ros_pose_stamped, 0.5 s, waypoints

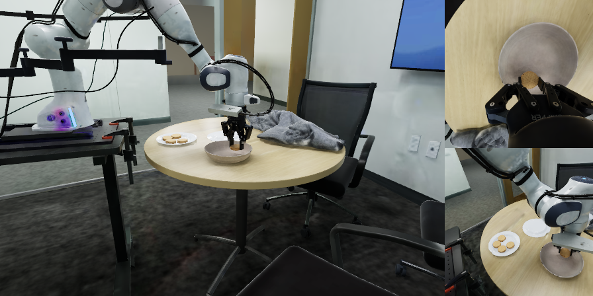R 632 -231 42, 1 -1 -100, -60 80 -1, 46. Camera 326 -1248 415, 22 91 -34, 97 -24 0
pose: {position: {x: 0.6319, y: -0.2307, z: 0.0417}, orientation: {x: -0.319, y: 0.948, z: -0.007, w: 0.002}}
gripper: {position: 0.0465}

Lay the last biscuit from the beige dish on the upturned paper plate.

pose: {position: {x: 0.5971, y: -0.1773, z: 0.0820}, orientation: {x: -0.463, y: 0.886, z: 0.000, w: -0.001}}
gripper: {position: 0.0060}
